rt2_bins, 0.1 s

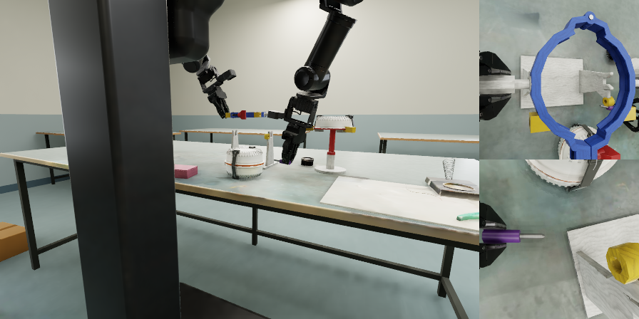R 403 -188 48, 7 24 -97, 96 -26 1, 16. L 497 151 219, 1 -44 -90, -100 2 -1, 21. Camera -479 -451 212, 87 47 -18, 47 -88 0

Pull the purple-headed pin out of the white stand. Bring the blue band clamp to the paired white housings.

0 128 128 122 128 128 128 255 117 127 133 129 130 128 255
